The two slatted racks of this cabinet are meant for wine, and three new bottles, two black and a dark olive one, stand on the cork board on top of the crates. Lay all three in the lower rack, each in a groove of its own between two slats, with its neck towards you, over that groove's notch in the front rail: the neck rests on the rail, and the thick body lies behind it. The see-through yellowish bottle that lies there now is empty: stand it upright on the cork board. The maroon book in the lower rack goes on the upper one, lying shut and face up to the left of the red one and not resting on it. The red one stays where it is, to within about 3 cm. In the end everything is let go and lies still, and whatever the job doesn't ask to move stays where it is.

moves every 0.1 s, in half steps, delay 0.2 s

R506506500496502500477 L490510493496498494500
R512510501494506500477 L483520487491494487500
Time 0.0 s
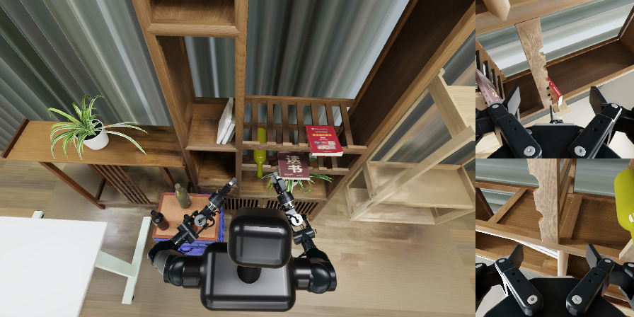C558 R545780407457473586501404471087e587781294 L501770393565469570501409459088e421776302

R524516500490510501486 L469536478485490479500
R530522500486512501500 L462544469482488471500
R532524500486514501500e519496485 L460554467478486470500
R532524498486514501500e521494489 L460554467478486470500
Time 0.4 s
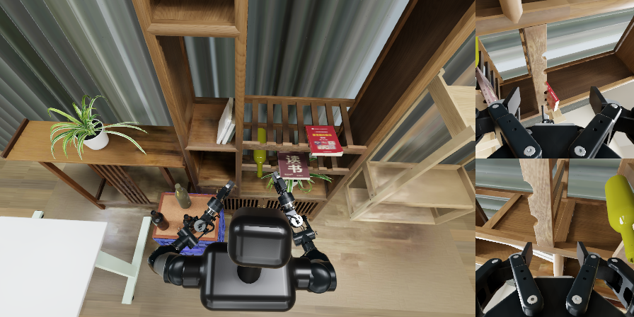C558 R548783407461478590500403476065e588782292 L496774390557467575491407465088e422778296

R526526498486512499500 L460550467480486471500
R528524498486512499500 L460552467480486473500
R530524500486512501500 L460552465480486471500
R532524500488514501500 L458552465478486470500
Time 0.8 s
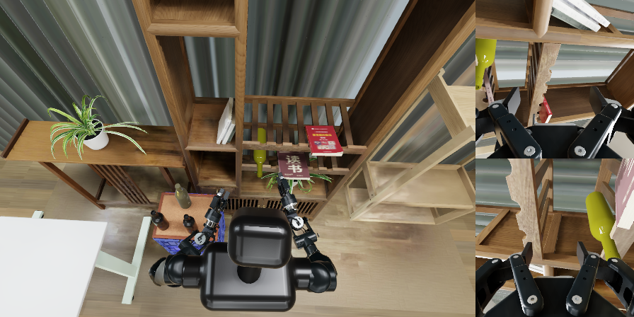C558 R554788407471488595499401487065e590781290 L487784383542468585473406477088e425781286

R532524500488512499500 L460554467478486470500
R530524500488512501500e512494497 L462550465480486471500
R532522502488512501500e514494499 L462550465480488471500
R524522502488510499500 L460550465480488471500
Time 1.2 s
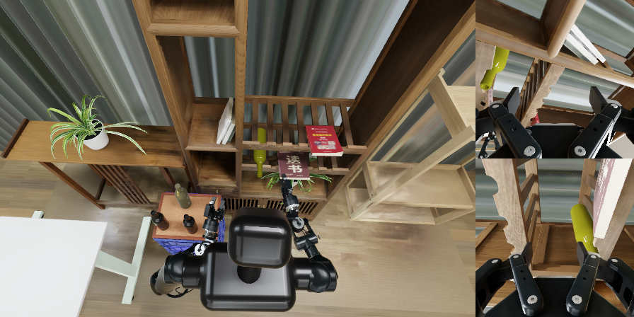C558 R561794408480497598498400497065e591781288 L478795376525474593455412487088e426781277

R528520502490510499500 L460552465482486473500e519500453
R530522500490510501500 L462552465482486473500e526500448
R532524500488512501500 L456552467480484471500
R532524502488512501500 L458550467480486473500
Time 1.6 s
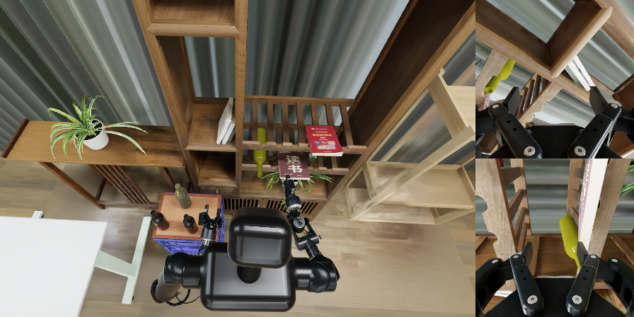C558 R567798408488505599498400505065e592781287 L470805369511483598437423494088e428781271

R530522502490510501500 L460548465480488473500
R530524502490510499500 L460546465480488473500e522490447
R532524504490510499500e509494509 L462548465482488473500e530490444
R530522504490508501500e511494511 L452550463480482471500
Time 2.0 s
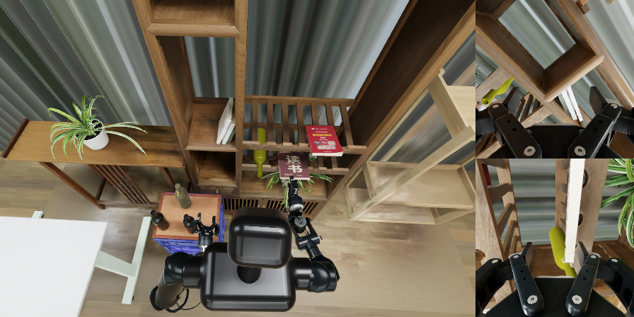C558 R573804408495514599499401514065e592781287 L461815363499497600422437497087e430780264

R530522504490508499500 L456550465480486471500
R530522504492510499500 L460546467482486471500
R518512503496506500500 L458546467482486473500
R504504500 L458546467480486471500
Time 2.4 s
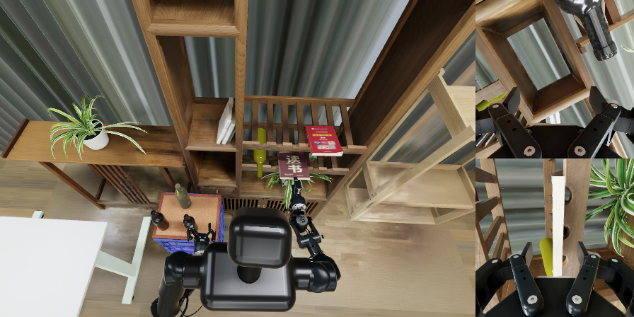C558 R580809409502521598501402521065e593780288 L453826356490513599410456496087e433777255

L458544471480486471500
L463536477484488475500
L477520488491492485500
L480518493489492485500
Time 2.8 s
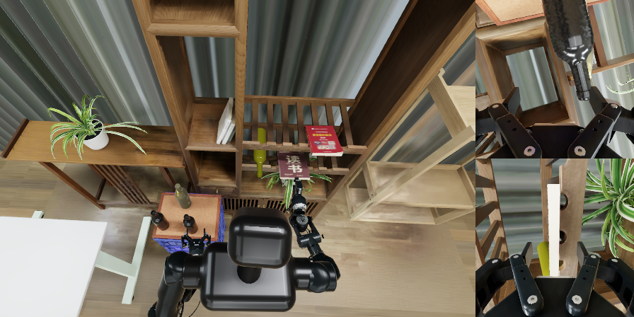C558 R581810409503522598501402522065e593780289 L444835349484530594403476491087e432775251

L478522493487492481500
L478518493489492483500
L484512495493496491500
Re510494505 L488508497495496492500e481496507
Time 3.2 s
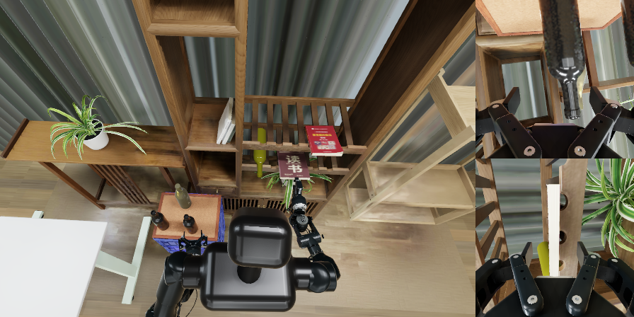C558 R581810409503522598501402522065e593780289 L440840348483540590402488487087e430773250

Re510494505 L488510497495494490500e481496507
R498496502 L492508501495498492500
L492510499495498492500
L488508501495496490500
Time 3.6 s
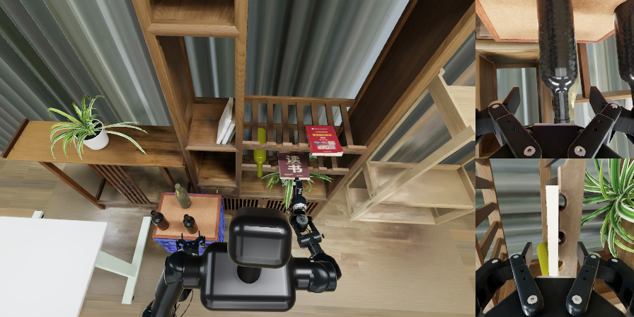C558 R581810409504522597501403522065e594780289 L438843346483545588402494484087e428772250

L488508499493494489500
L492502501496498496500
hold
hold
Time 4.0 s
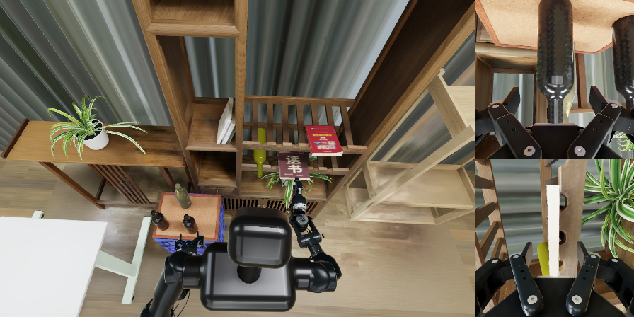C558 R581810409504522597501402522065e594780290 L436845346484550585402500481087e426772251

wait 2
R501502512 L495510518
R502506524 L492520534
R500508534 L491524545
R500508536 L491528549
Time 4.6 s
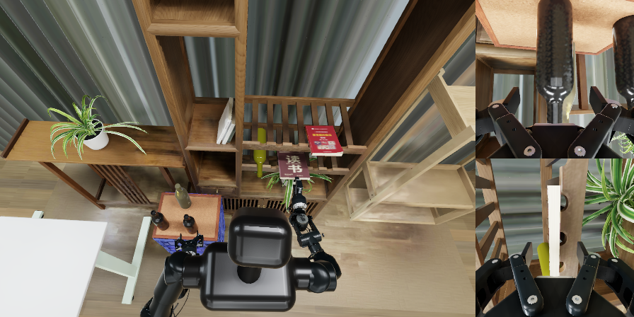C558 R582810410504522597501402522065e594779290 L435845347484551585402500482087e426772252

R497508538 L490528553
R499508538 L492528554
R499508538 L492528554
R500508536 L492528552
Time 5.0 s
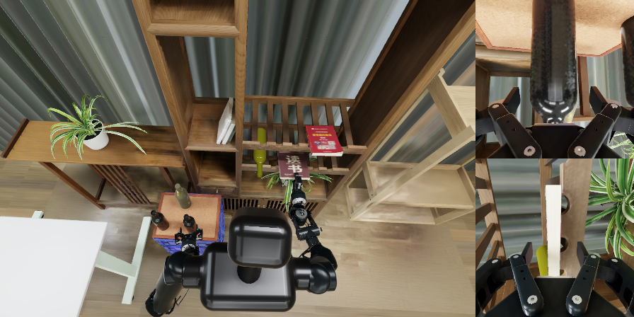C558 R582812417504522597501402522065e591779297 L433851357484551585402500482087e427777260

R496504522 L496516532
R497502508500500500460 L499504512502498500460
R498502500500500500460 L502502500500498500460
R498502500498498500460e508496503 L502500500500500500460e492498505
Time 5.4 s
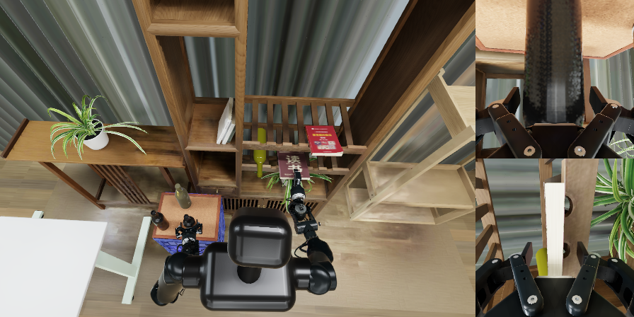C558 R582813423504522598501402522065e588777304 L431856366484550585402500482087e429781269

R498502500498498500467e508496503 L502500500500500500460e490498505
R500500500500500500479 L502502500500502500460
R500500500500500500482 L502502500500500500460
R500500500500500500483
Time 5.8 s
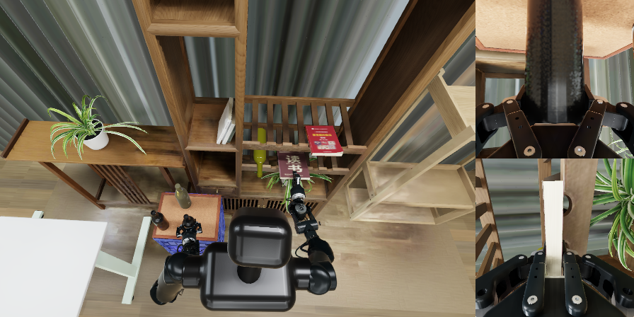C558 R582813423503522597501403522018e589777305 L431856366483550585402500481068e428781270

R500500500500500500482
R500488494506500500490 L502486500
R501474490510500499490 L502472500
R499450484518500499490 L500446502
R497432480524500500490 L500430502
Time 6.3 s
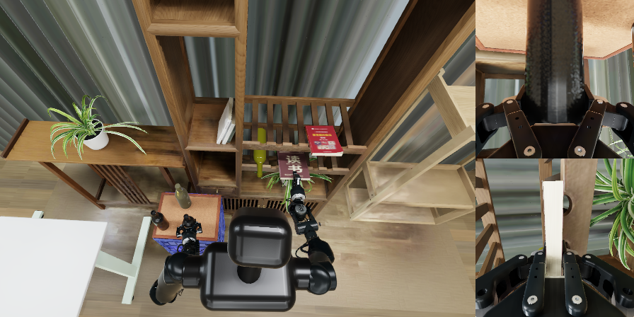C558 R582813423503522598501402521018e589777304 L431856366483551584402500481068e428781270

R499456488516500499490 L502452502
R502484496 L502482502
R502494500
R502492502 L500496502
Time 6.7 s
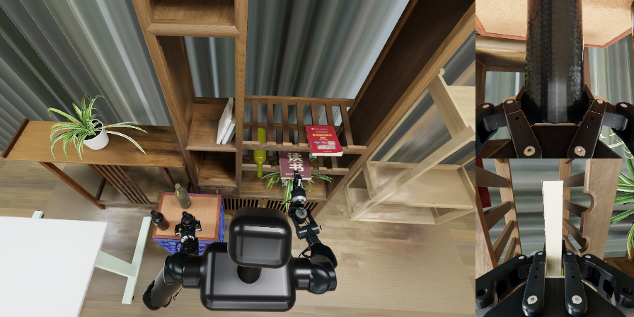C558 R581804420503510599501401510018e592778299 L432846366483551585402500481068e423777266

R502492502 L500496502
R502492502
R502492502
R502492502
R502492502
R500494502
R500496502
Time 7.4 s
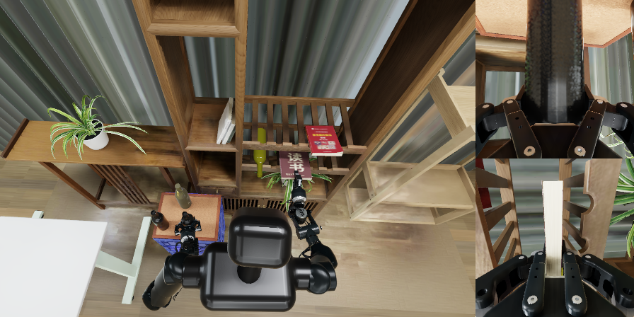C558 R582804420503510599501400510018e592778299 L431845366483550585402500481068e423777266

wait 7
R493496485 L512494505502504504490
R488494473 L523486510505508510490
R481496453500500500490 L541476517509514517490
R476494438502500500490 L555470520511516521490
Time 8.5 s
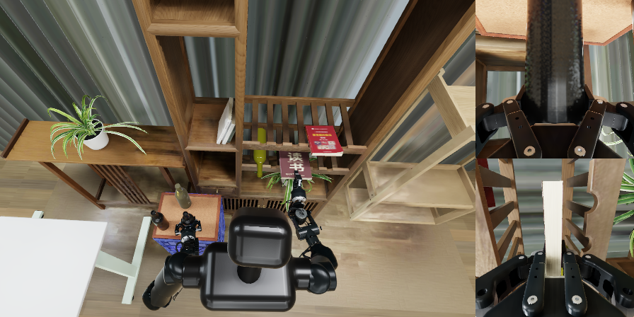C558 R581802418504508600501400508018e592778297 L433844367483549586402497483068e423778266

R472494434 L561466522513518521490
R472494434502500500490 L561468522512518523490
R472494434 L559468522512518523490
R473494432502500500490 L559470522510518523490
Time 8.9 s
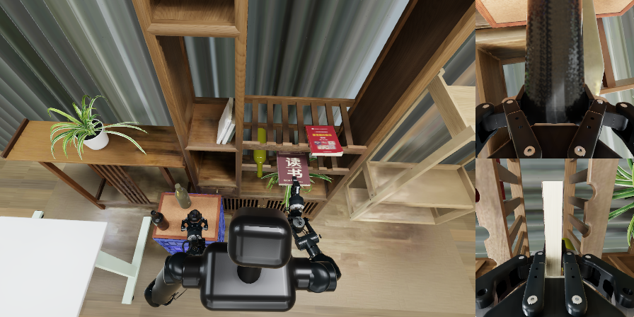C558 R577799408504506600501400506018e594780289 L441839370487540591402484493068e424779268

R473494432 L557470522510518523490
R470494434502498500490 L559468522512518523490
R472492436502498500490 L557468522512516523490
R474490436502500500490e474504436 L557468522512516523490
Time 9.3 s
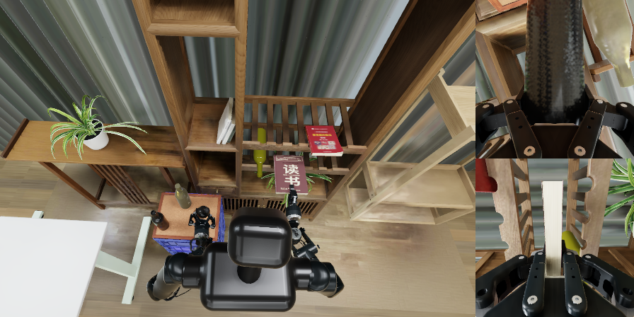C558 R571797395504504600501400504018e594781278 L453832374493530595406466504068e425780273

R476480446502500500490e468504438 L558468524512518523490e517510517
R481476455502502502490 L556468524510518525490e519510515
R484462467 L553470522510516523490
R482456475502500500490 L557466522512518523490
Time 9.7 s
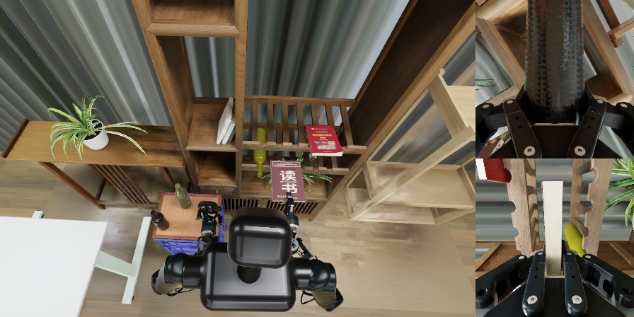C558 R566792382504500600500400500018e590781265 L466824379502519598416447513068e427782279

R485442487504500500490e479502479 L559468522512518523490
R486438495504500500490e477504484 L559468522512518523490
R490432497 L559468522510518523490
R490432497504500500490 L557466522510518523490
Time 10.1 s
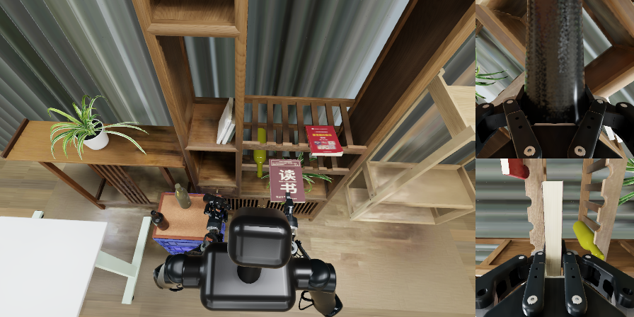C558 R562783378503498600499400498018e589781261 L476818383511513599428433517068e428782284

R490428499508500501490 L559464522512518523490
R490430499506500500490 L559464522514518523490
R490430501504500500490e477512514 L559466522512518523490
R490428501506500500490e475514520 L556466524512516525490
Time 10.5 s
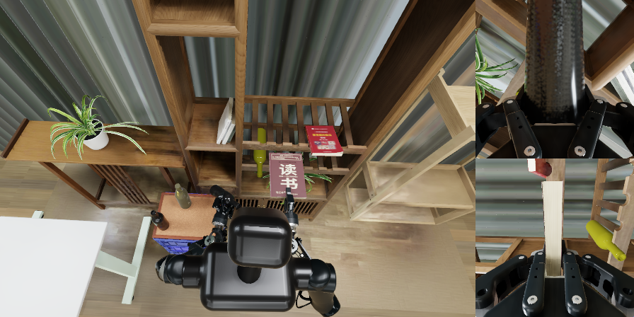C558 R560767378504495600500400495018e586782262 L490811388524507597446418519068e429782292

R491438509 L557462522512516525490
R493446518 L559464522512518523490
R496458532 L559462522514518523490
R497466540 L557464522514518523490
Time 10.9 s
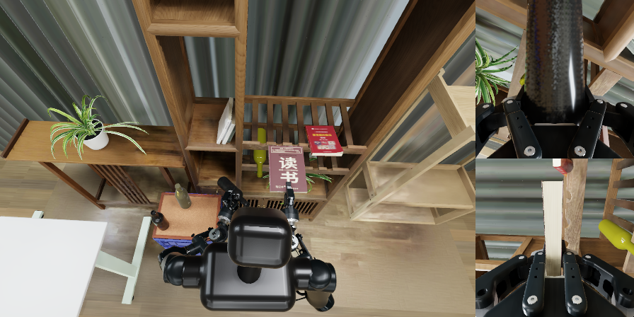C558 R558755380504492600499400492018e582784268 L501804392535504593465408518068e431781300

R498484554496500502490 L557464522512518523490
R500492562 L556464524512518525490
R501494566496500500490e507492577 L557462522514518523490
R501498570494500500490e513486577 L557462522514516523490
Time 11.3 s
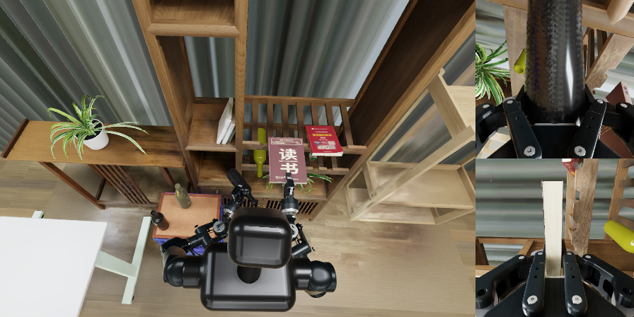C558 R558749389504494600500400494018e579786281 L513798396547504588484402513068e433778309

R503496570494500498490 L535476514507508515490
R503496568 L512488507
R501498568494500502490
R501498570494500502490
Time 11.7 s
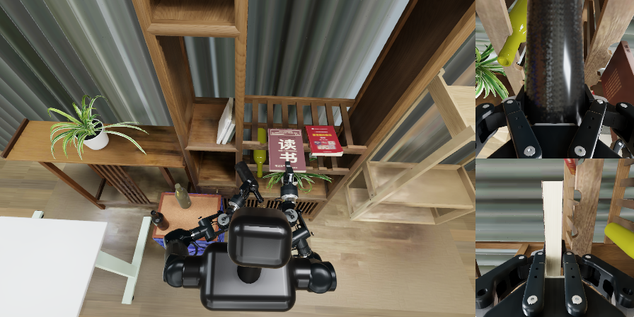C558 R559749404504498600500400498018e580783295 L521792399555504584498400507068e435775316

R499500566494500500490e516468563
R500502558494500500490e522466556
R502498536
R500504528496500500490
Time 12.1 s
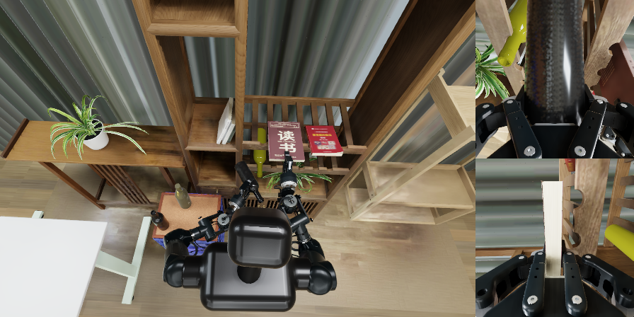C558 R559750418504503600501400503018e580779307 L521792399555504584498400507068e435775316

R498512530492500499490
R500510528492500499490e510480525
R499506518e517482519
R501506510496500498490
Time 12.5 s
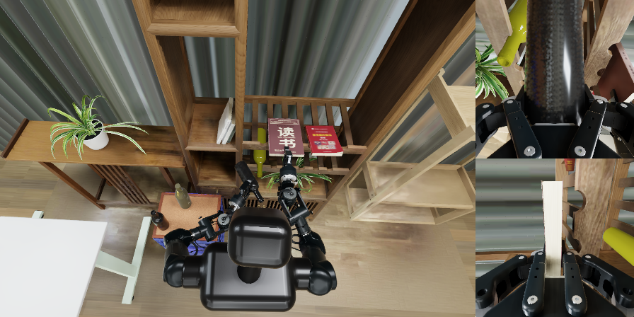C558 R560751424504506600500400506018e580775312 L522792399555504584498400507068e435775316

R498512506494500500490
R498516506492500499490
R500516506492500499490
R500514506494500500490e513490509
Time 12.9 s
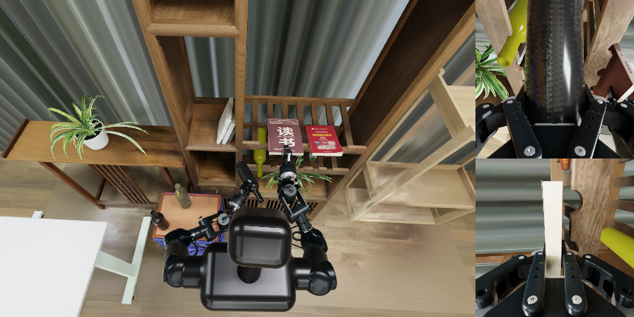C558 R560753427504510599501401510018e582772315 L522792399555504584498400507068e435775316

R500514506494498502490e515488509
R500508504
R500504502
R500506500
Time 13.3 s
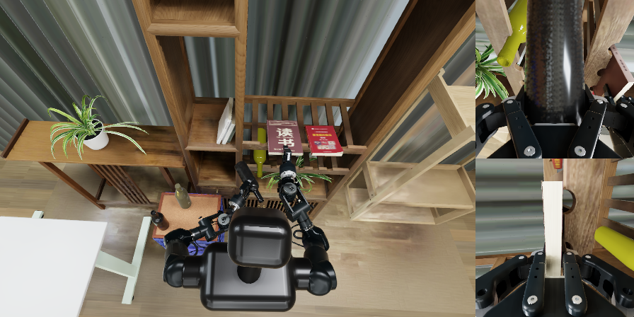C558 R560755428504514599501401514018e584771317 L522792399555504584498400507068e435775316

R500506500
R500506500
R498506500
R498506498
R500506498
R500506498
R498506500
R498506500
R500506500
R498506498
R498506498498500500540
R498506500498500500540
R498506500498500498534
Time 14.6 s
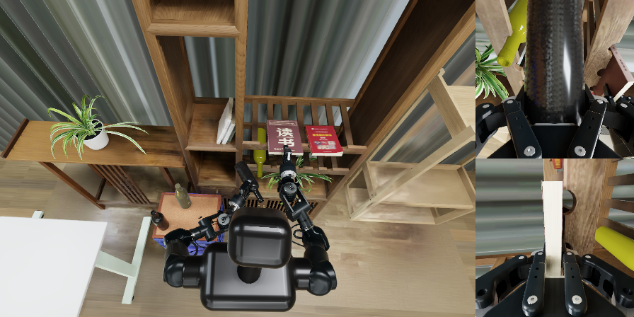C558 R560755428504514599501401514022e584771317 L522792399555504584498400507068e435775316

R500508498498500498514
R500510498
R500512498
R500512498
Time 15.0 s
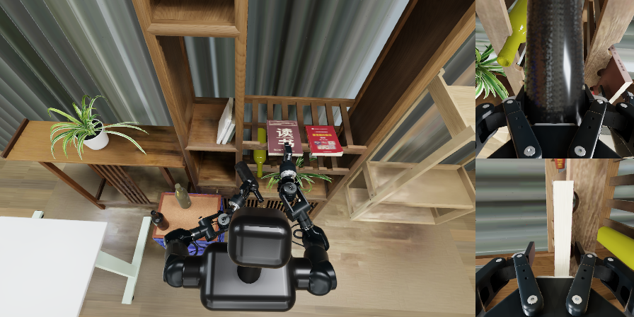C558 R560754428504513599501401513059e584771317 L522792399555504584498400507068e435775316

R498512498
R497510480502500500500
R497508460506500498500
R496512444508498499500
R496512436510498499500
R495522433506496498500
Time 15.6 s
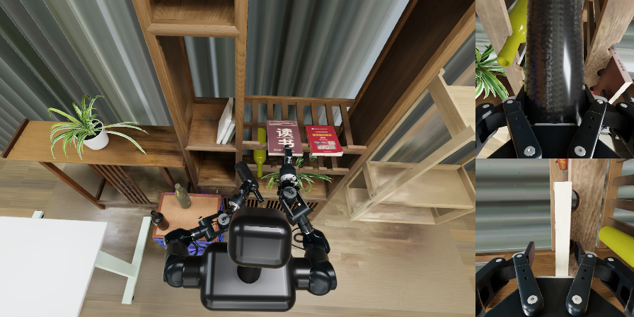C558 R559753424504509600501400509059e584773314 L522792399555504584498400507068e435775316

R490526435502494498500
R488532437500492498500
R486536439498490498500
R484542439496488498500e513516429
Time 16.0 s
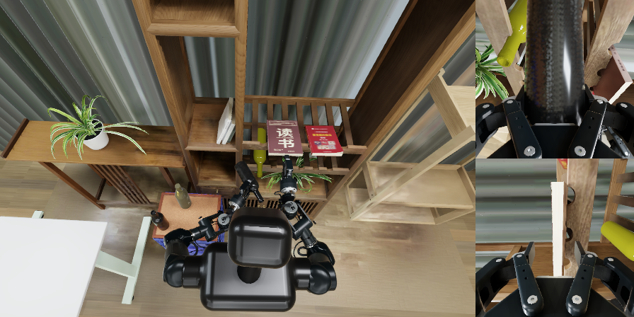C558 R558754410501501600501400501059e589778301 L522792399555504584498400507068e435775316

R484544439494486498500e511514427
R486546439494488500500
R488542439494488500500
R482546439492486499500
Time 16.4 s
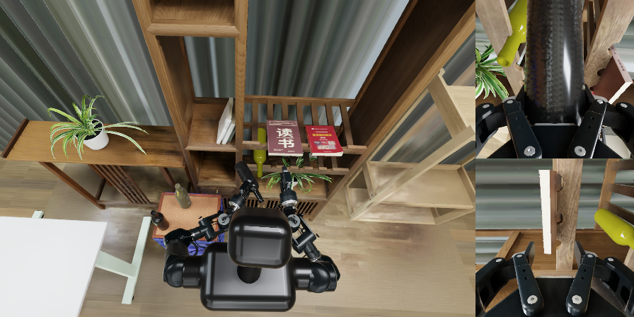C558 R555759397492500600500400500059e593780288 L522792399555504584498400507068e435775316

R484546439494486498500
R484546439494486498500e515488429
R484546439492486497500e513486431
R486544439492486499500
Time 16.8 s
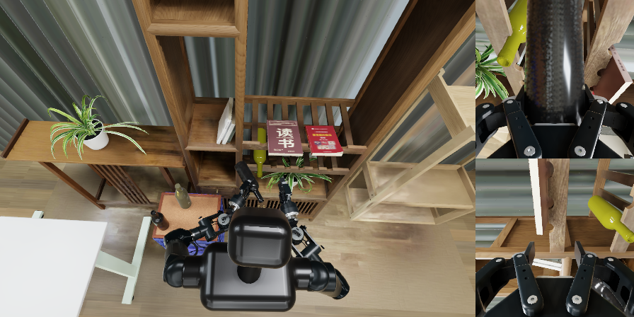C558 R551765385481501598500400501059e598778275 L522792399555504584498400507068e435775316

R484544439492486499500
R484548443492486497500
R480548444494486498500
R475550454494488498500
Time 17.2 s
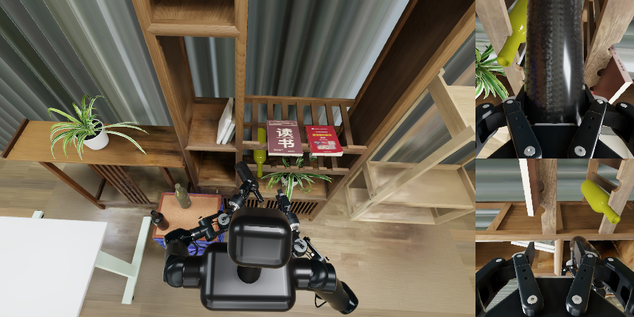C558 R549771374473503596499400503059e602774264 L522792399555504584498400507068e435775316

R470556464492488499500
R465556478492488499500
R461558487494488498500
R456556497496488500500
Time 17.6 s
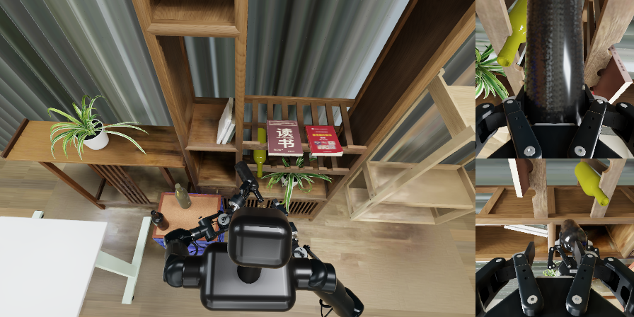C558 R542779365463504593498400504059e604771259 L522792399555504584498400507068e435775316

R454558503494490500500
R462538521494494500500
R472520534
R480510535
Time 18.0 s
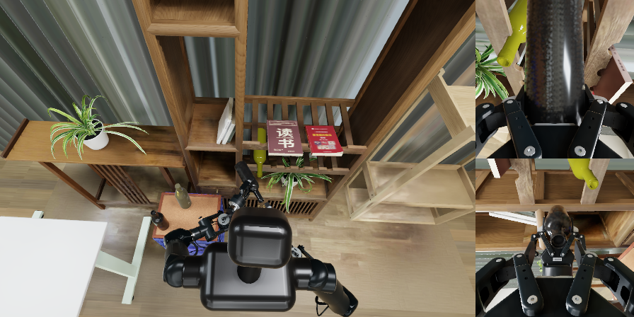C558 R534789366456506590497400506059e601774262 L522792399555504584498400507068e435775316

R489510517
R491510513
R489514515
R489512515
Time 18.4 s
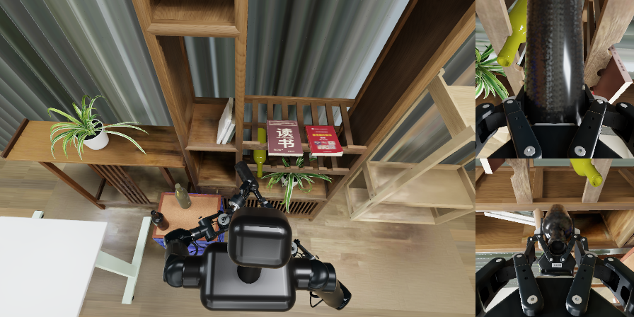C558 R531790372455506589498400506059e598778268 L522792399555504584498400507068e435775316

R491512511
R491512509
R493512510
R493512510
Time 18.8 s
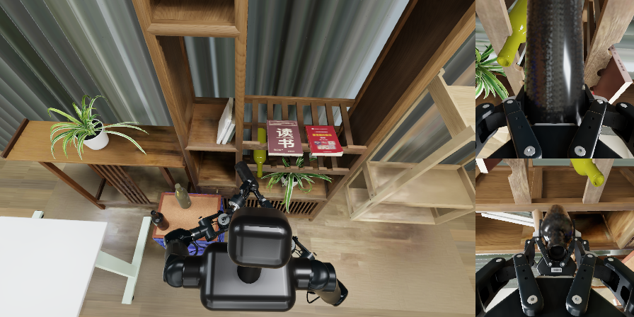C558 R529790375455506589498400506059e596779271 L522792399555504584498400507068e435775316

R493510510
R496510504498500498460
R498510500498500498460
R498510498496500500460
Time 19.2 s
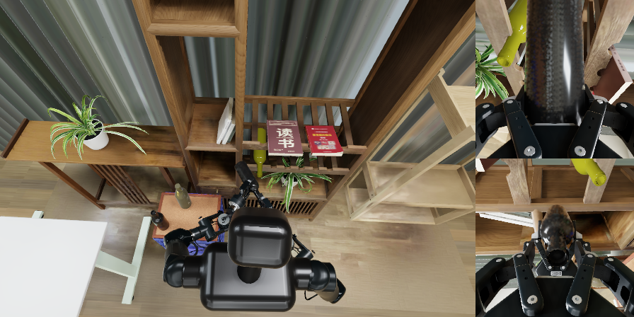C558 R528790377455506589497400505052e594780273 L522792399555504584498400507068e435775316

R498508498498500500470
R498508498498500500471
R498506498498500500471
R498506498
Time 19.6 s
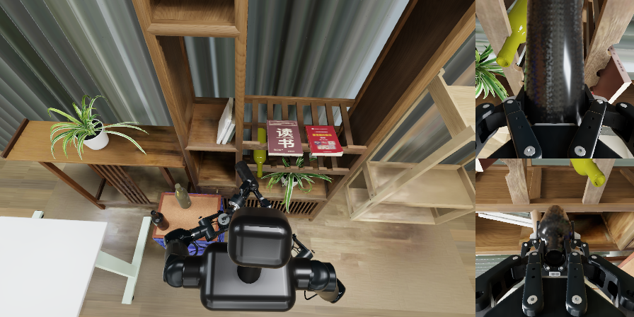C558 R528791378455506589497400506030e594780273 L521792399554504584497400507068e435775316

R498508498
R498508498
R498506498
R498506498
R498506498
R498506498
R498506498
R498506498
R498506498
R498506498
R498506498
R500504498
R500504498
R500504498 L500498500500502498520
R500504498 L500498500500502498520
L500498500500500500517
L496502504
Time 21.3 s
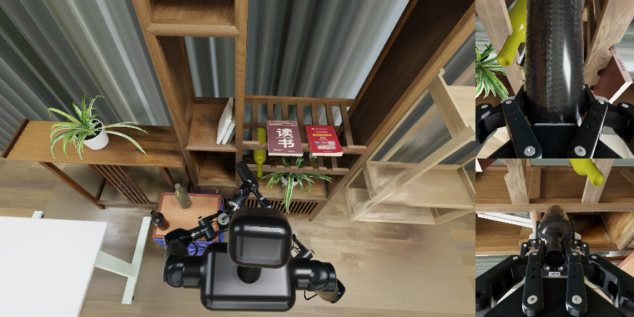C558 R527791377456507589497400506030e594780273 L522792399555504583497400507077e435775316

L496502504
L496504504
L494504504
L501508490
L507510478
L509512459
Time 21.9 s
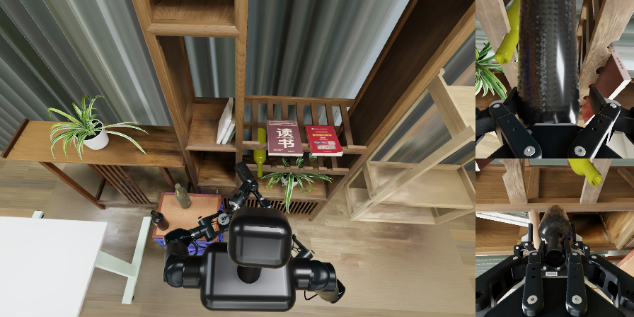C558 R528792377455508589496400507030e594780273 L522792399556504583497400506086e435775316

L502510446
L488510443498498498500
L478510446
R528500502500506500490 L461514453496492494500e478520434
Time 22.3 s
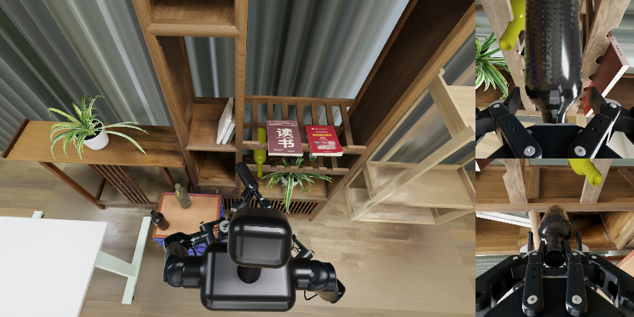C558 R527792377455507589497400507030e594780273 L524792389556503583497400506086e434777311

R556500504500514500490 L451516461495488490500e481522423
R572502507500518500490 L438526474493484485500
R570502505502516500490 L433528479493482481500
R572504505502516500490 L429534485491478479500e497512430
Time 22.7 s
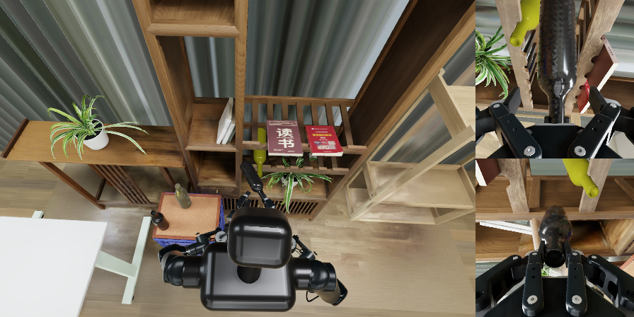C558 R535792378461507592497400507030e596779270 L517794380552501586490401507086e430781299

R572504505500516500490 L429538487491476479500e507514426
R572504505500516498490 L429538487490476477500
R570502505502518498490 L431538487490478475500
R570502505502518500490 L431536489492476475500
